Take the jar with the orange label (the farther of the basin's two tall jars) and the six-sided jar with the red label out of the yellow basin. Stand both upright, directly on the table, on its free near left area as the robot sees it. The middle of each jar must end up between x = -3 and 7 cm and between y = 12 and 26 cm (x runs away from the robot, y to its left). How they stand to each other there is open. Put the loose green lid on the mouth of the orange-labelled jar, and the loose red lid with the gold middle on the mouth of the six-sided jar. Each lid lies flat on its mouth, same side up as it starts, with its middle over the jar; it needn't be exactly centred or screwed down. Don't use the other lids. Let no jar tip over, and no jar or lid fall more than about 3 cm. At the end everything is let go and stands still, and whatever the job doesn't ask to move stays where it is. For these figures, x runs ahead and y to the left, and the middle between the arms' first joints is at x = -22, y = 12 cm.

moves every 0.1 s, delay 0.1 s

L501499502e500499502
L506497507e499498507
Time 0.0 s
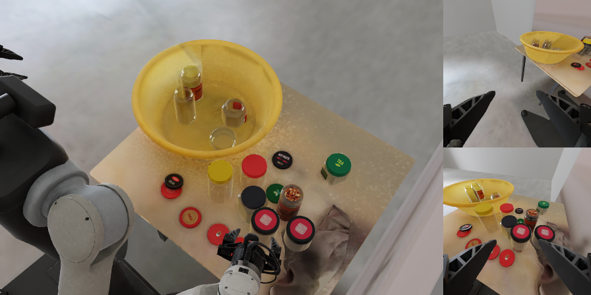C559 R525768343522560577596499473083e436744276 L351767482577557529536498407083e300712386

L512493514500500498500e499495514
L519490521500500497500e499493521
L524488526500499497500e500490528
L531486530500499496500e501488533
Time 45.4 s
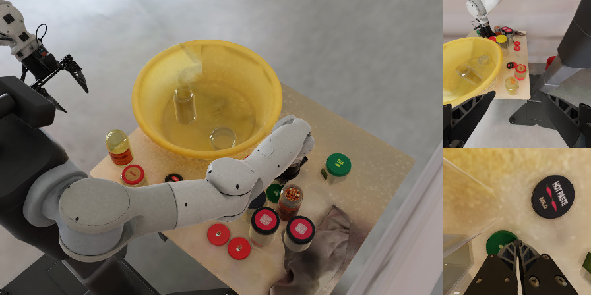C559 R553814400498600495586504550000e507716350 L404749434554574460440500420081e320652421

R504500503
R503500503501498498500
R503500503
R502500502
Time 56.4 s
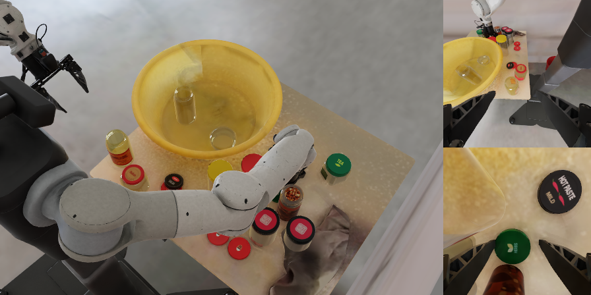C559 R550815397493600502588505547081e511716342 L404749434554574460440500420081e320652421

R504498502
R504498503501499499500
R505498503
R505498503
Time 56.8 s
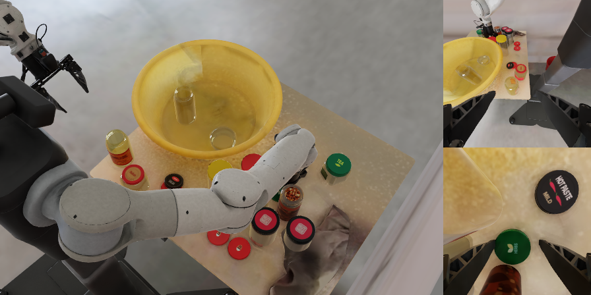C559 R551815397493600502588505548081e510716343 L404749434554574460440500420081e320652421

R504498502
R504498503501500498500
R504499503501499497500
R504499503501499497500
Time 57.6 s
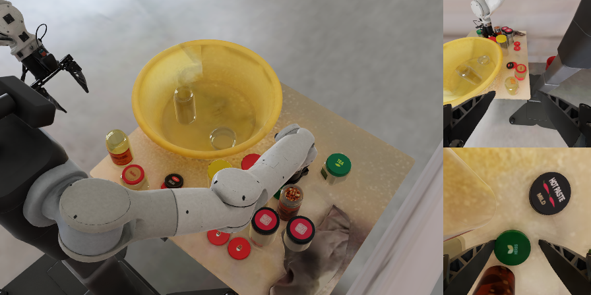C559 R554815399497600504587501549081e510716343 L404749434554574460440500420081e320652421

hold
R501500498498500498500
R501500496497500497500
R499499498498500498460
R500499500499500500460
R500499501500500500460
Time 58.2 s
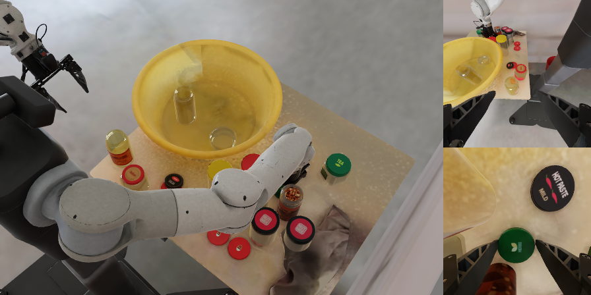C559 R554816397500600500588500548067e510716343 L404749434554574460440500420081e320652421

R500499501500500500460
R500499501500500500460
R500499501500500500460
R500493501 L498499501
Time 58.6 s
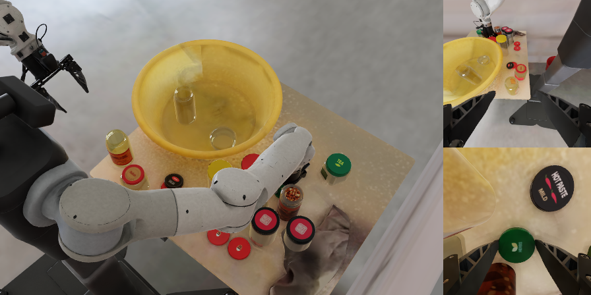C559 R554816398500600500588500548066e510715343 L404749434554574460440500420081e320652421

R500488501 L497498502
R500485501 L496497503
R500485501 L496497504
R500484501 L495497504
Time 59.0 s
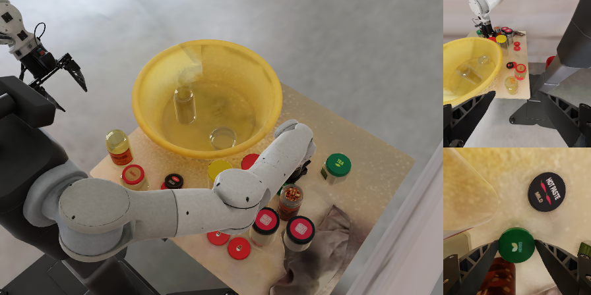C559 R554811398500600500588500548066e512713341 L403748435554574460440500420081e320652420

R500489501 L497498503
R499489501 L497498503
R499487500 L496497503
R500484501 L496496504
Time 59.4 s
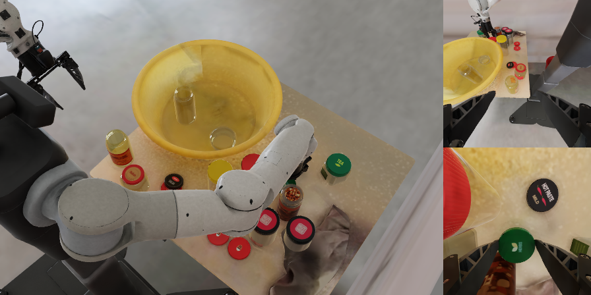C559 R554806398500600500588500548066e513711339 L402747436554574460440500420081e320651419

R500485501 L496496503
R500485501 L496497503
R500489501 L497498503
R500489501 L497498503
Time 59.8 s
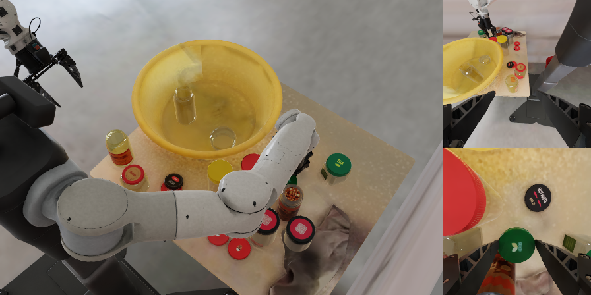C559 R554800398500600500588500548066e514708337 L401746437554574460440500420081e320650418

R499487501 L496497503
R500485501 L496497504
R499485501 L496497504
R499485500 L496496503
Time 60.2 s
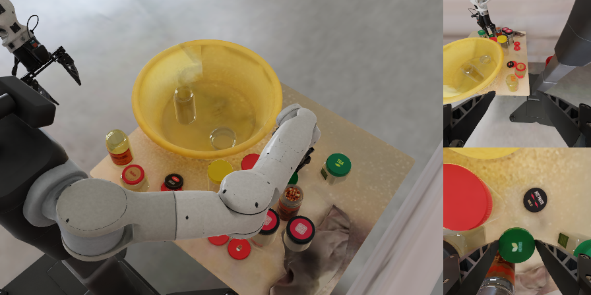C559 R554795398500600500588500548066e515705336 L400745438554574460440500420081e320650418

R499489501 L497497502
R498489502 L497498503
R495488501 L496498503
R495486502 L496497504
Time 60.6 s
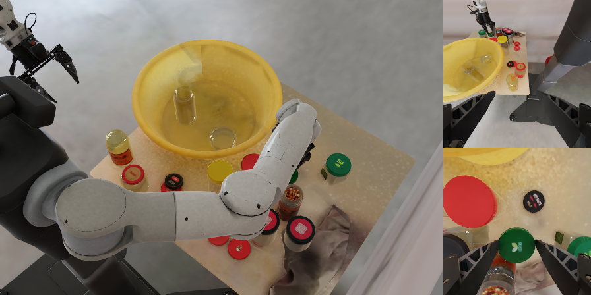C559 R553791399500600500588500548066e516703334 L398744439554574460440500420081e320649417

R494486502 L496497503
R494485502 L496497503
R495487502 L496497503
R493489502 L497497503
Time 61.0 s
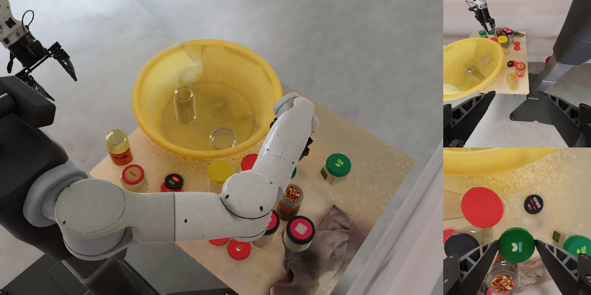C559 R551785399500600500588500548066e516700333 L397742440554574460440500420081e320649416

R490490502 L497498503
R489489502 L497498503
R489489503 L497498503
R489490503 L497497502
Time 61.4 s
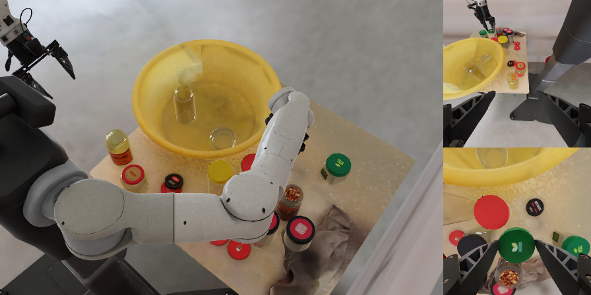C559 R547781400500600500588500548066e517698331 L396742441554574460440500420081e320648416

R488490503 L497497502
R488490502e501489497 L497498503
R491492502e501489498 L497498503
R493491502 L497498502
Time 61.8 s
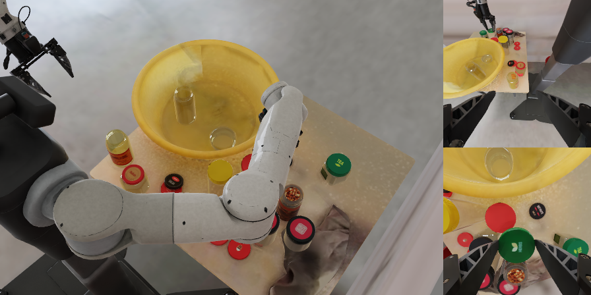C559 R543777401499600500588500548066e517696330 L395741442554574460440500420081e320648415

R490491502 L497498502
R487491503 L497498502
R487491502 L497497503
R488490503 L497497503
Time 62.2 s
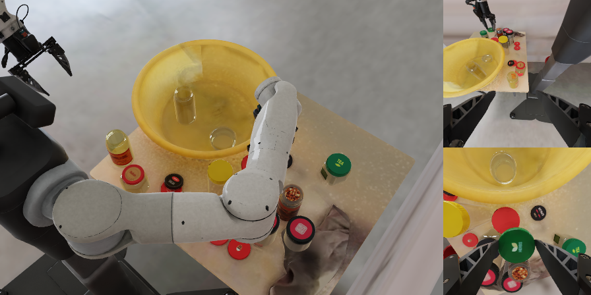C559 R539774402500600500588500548066e517693329 L394740443554574460440500420081e320648415

R488490503 L497498503
R488491503 L497498502
R490492502e500488500 L497498502
R491492502e500487500 L497498502
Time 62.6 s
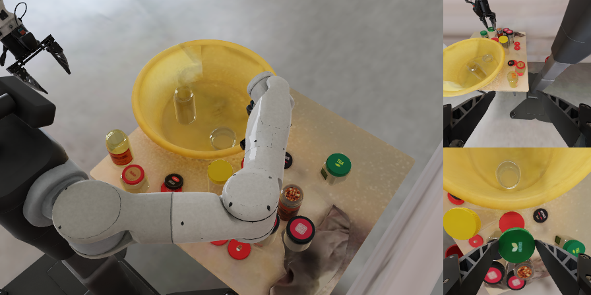C559 R534771403499600500588500548066e518692329 L393739443554574460440500420081e320648414

R493492502 L498498502
R492494503 L498498502
R492495502 L498498502
R492495502 L498498502
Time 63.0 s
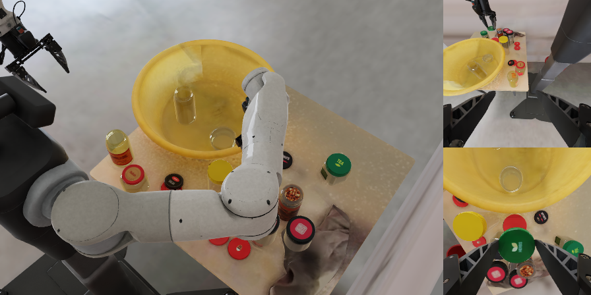C559 R531768404500600500588500548066e518688329 L392738444554574460440500420081e320647414

R493495502 L498499502
R494495502 L498499501
R494496502e499490501 L498499501
R494496502e499489501 L499499501
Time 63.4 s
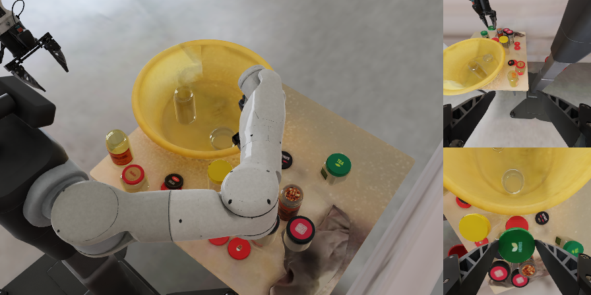C559 R529766404500600500588500548066e517687329 L392738444554574460440500420081e320647414

R497496500 L499499501
R496497501
R496498501 L499499501
R496497501 L499499501
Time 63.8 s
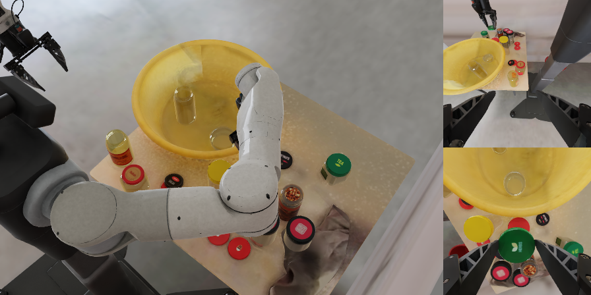C559 R528765404500600500588500548066e517685329 L391738445554574460440500420081e320647414

R496497501 L499499501
R496497501 L499499501
R496497501e499491501
R496497501e499490501 L499499501
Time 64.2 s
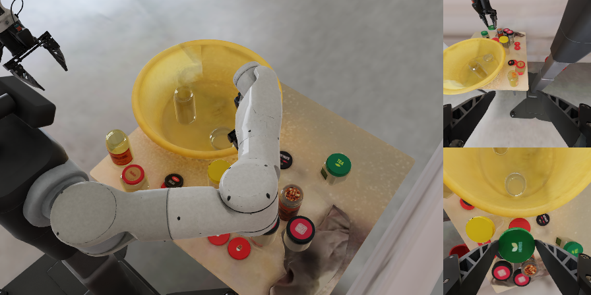C559 R526764405500600500588500548066e517684329 L391737445554574460440500420081e320647414

R498497501
R496498501 L499499501
R496498501
R497498501 L499500501
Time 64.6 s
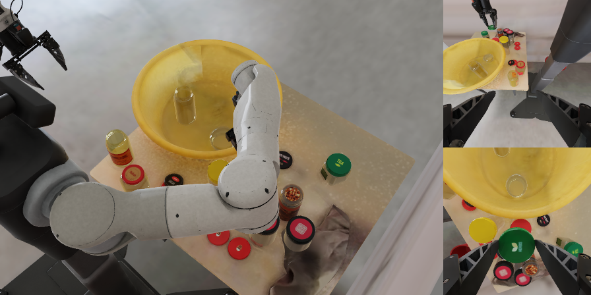C559 R525763405500600500588500548066e517682330 L391737445554574460440500420081e320647414

R498498501
R498499501e499495501
hold
hold
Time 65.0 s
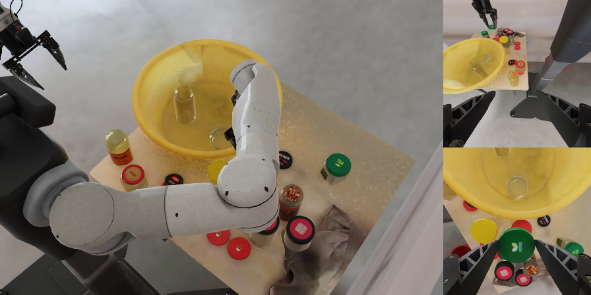C559 R525763405500600500588500548066e517681330 L391737445554574460440500420081e320647414

hold
hold
hold
hold
